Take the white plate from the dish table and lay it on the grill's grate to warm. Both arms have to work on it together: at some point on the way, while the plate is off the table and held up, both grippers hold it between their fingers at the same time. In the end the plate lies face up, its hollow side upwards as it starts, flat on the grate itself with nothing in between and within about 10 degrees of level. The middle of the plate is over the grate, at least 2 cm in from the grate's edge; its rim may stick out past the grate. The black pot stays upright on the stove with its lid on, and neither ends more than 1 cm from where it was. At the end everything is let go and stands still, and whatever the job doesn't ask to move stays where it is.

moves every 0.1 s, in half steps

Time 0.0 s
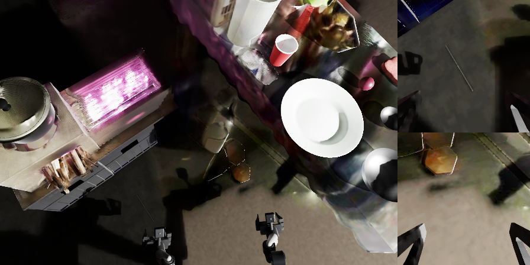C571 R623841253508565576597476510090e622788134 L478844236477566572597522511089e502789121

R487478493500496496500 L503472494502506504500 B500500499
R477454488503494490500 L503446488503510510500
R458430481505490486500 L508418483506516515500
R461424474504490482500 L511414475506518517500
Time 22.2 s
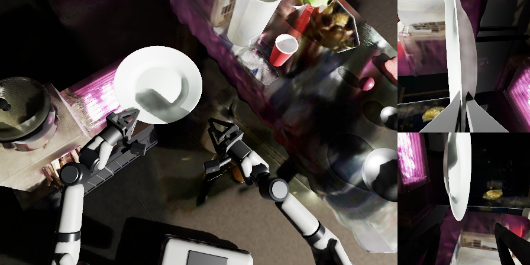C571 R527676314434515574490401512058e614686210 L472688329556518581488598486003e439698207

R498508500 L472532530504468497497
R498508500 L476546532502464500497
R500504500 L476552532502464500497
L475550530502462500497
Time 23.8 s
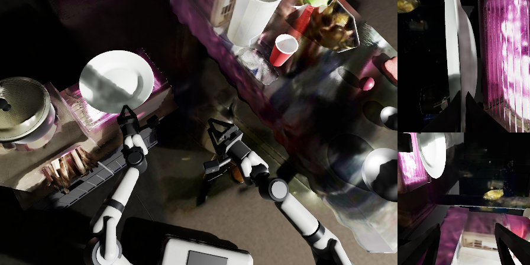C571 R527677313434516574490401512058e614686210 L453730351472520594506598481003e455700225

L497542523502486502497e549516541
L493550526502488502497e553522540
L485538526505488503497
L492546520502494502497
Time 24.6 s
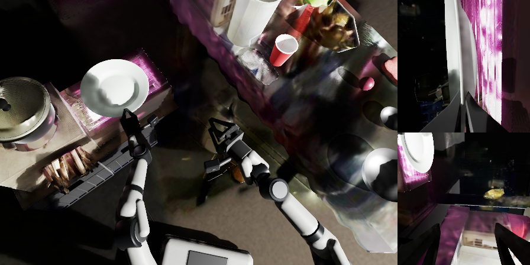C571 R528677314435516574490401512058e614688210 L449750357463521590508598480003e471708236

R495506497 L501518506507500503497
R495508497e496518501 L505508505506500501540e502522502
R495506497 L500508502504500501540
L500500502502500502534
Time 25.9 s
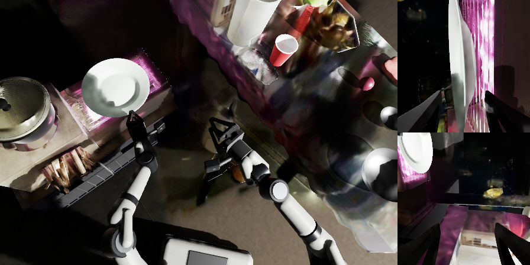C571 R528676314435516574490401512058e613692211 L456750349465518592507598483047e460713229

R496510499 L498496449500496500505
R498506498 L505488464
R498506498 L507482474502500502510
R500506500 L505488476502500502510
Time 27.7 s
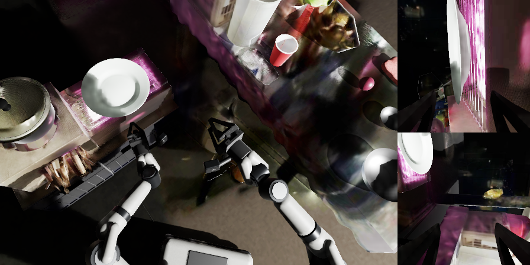C571 R528677314435516574490401512058e613693211 L459748337464519591507598482058e450714221

hold
hold
hold
hold
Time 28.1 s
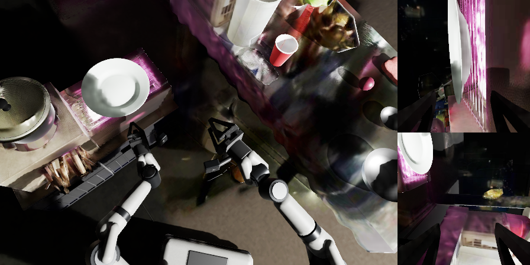C571 R528677314435516574490401512058e613693211 L459748337463519591507598482058e450714221

hold
hold
hold
hold
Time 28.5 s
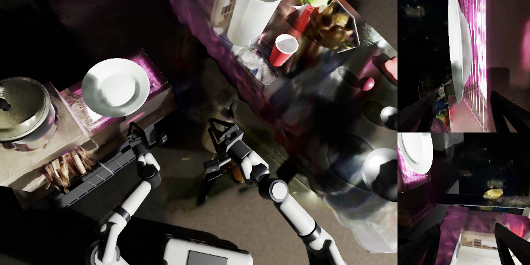C571 R528677314435516574490401512058e613693211 L459747337463519591507598483058e450714221

hold
hold
hold
hold
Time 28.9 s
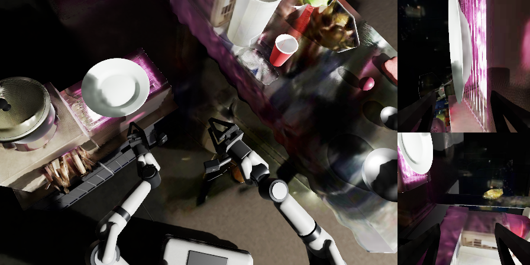C571 R528677314435516574490401512058e613693211 L459747337463519591507598483058e450714221

done
